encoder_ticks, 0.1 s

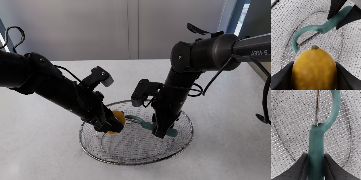R joints 29 110 -73 16 54 -54, 317 -84 65, -1 22 -97, 95 -31 -8, 21. L joints -27 102 -58 -55 38 69, 311 34 101, 14 -61 -78, -84 -49 23, 51. Camera -3 -22 469, 77 0 -64, -1 -100 0
2380,3294,1213,2233,2664,1435,21,1743,3205,1383,1427,2479,2830,51

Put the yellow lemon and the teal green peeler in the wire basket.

2379,3322,1202,2223,2638,1462,0,1723,3219,1416,1424,2436,2922,25
